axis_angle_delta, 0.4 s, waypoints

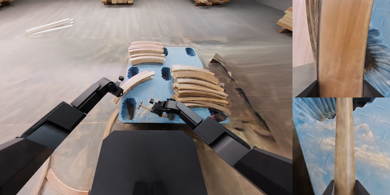R 453 -33 249, 15 60 -79, 93 -36 -10, 21. L 565 224 323, 24 -15 -96, -53 -85 0, 45. Base. Camera 216 21 865, 50 -1 -87, 0 -100 1

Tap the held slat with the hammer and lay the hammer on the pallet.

right position: -2.3 -1.9 -2.3; rotation: -0.72 -0.23 0.65 11.1; gripper: 0.0
left position: -0.1 -0.2 0.1; rotation: -0.62 -0.64 0.46 1.2; gripper: 0.0
base: 0.0 0.0 0.0
